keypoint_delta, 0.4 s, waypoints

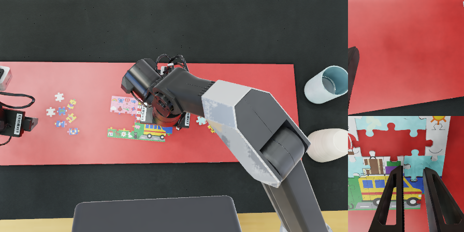R 45 827 152, -1 100 1, 100 1 -9, 19. L -281 769 146, 5 96 27, 99 -1 -16, 95. Camera 852, 8 98 19, 100 -8 0

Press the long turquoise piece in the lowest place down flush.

R505500506519501497485500500 L500500500499501499500501499
